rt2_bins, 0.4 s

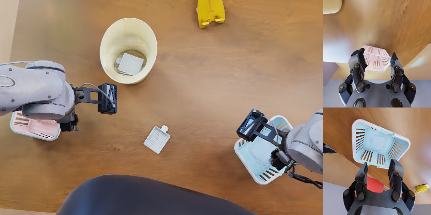R 344 -244 126, 0 0 -100, 94 -34 0, 61. L 281 270 118, 0 0 -100, -94 -34 0, 69. Camera 195 12 1055, 17 6 -98, 30 -95 0

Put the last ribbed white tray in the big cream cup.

0 128 128 128 128 128 128 126 131 83 123 128 128 171 107
